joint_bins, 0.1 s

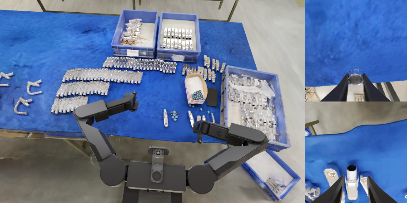R joints -95 57 116 -121 51 64 -32, 359 -292 58, 13 -2 -99, 14 99 0, 37. L joints 91 -40 -100 100 100 51 -76, 463 199 126, 0 0 -100, -15 -99 0, 23. Camera -111 19 1220, 52 3 -86, 7 -100 1

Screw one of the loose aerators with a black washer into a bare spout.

129 128 128 127 128 128 129 97 129 129 127 127 128 128 127 38
